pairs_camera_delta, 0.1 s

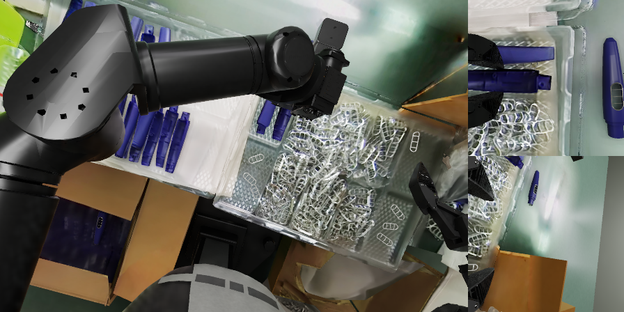R 400 7 480, 2 -85 52, 100 1 -2, 92. L 138 -127 644, 1 -7 100, 94 33 1, 32. Camera 700, 0 8 -100

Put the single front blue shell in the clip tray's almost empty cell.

L: position x=+1 y=-3 z=+9 rotation rx=+0.2 ry=-0.2 rz=-0.1 grip=-16
